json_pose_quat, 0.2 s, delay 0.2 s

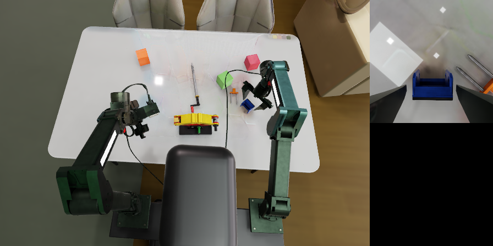R 479 -249 50, -17 20 -97, 77 64 -1, 72. L 351 248 153, 37 -19 -91, 87 42 27, 60. Camera 46 49 949, 34 2 -94, 3 -100 -1
{"right": {"position": [0.479, -0.249, 0.050], "rotation": [0.120, -0.422, -0.897, -0.053], "gripper": 0.072}, "left": {"position": [0.351, 0.248, 0.153], "rotation": [0.211, 0.538, 0.815, 0.025], "gripper": 0.060}}

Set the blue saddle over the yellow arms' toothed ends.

{"right": {"position": [0.480, -0.247, 0.036], "rotation": [0.114, -0.422, -0.898, -0.055]}, "left": {"position": [0.352, 0.248, 0.153], "rotation": [0.211, 0.539, 0.815, 0.025]}}
